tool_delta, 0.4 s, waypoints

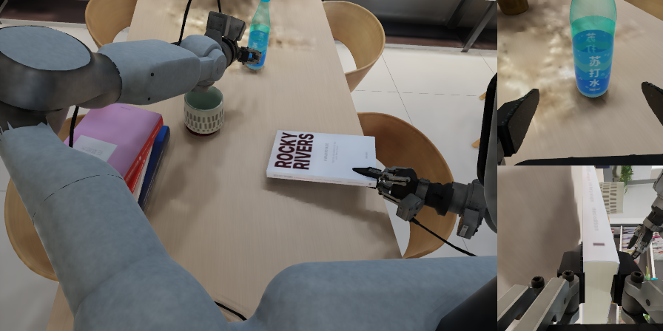R 305 620 466, -85 25 47, -18 -97 18, 19. L 41 576 830, 31 48 82, 93 1 -36, 86. Camera 693, 8 79 60, 100 -10 0

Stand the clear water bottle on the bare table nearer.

R519497494498501493481 L502513545502507497514
